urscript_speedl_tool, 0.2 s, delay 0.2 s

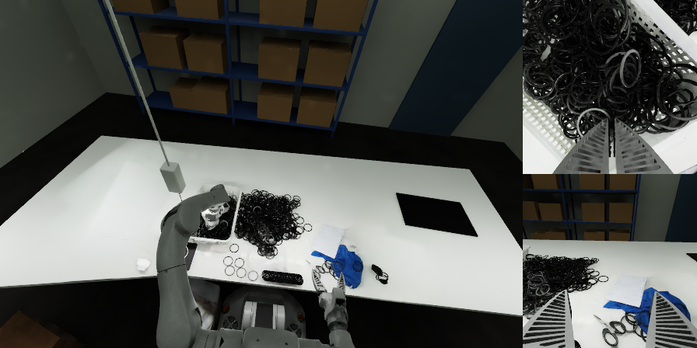R 338 1052 373, 11 37 92, 99 -1 -12, 119. L -264 1155 660, -25 96 10, 60 24 -76, 5. Camera 1280, 2 73 69, 100 -3 0

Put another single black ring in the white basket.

speedl(in_tool([0.000, 0.000, 0.000, 0.00, 0.00, 0.00]), a=5) # right
rq_move(3) # right
speedl(in_tool([0.003, 0.049, -0.084, -0.09, -0.01, -0.19]), a=5) # left
rq_move(209) # left
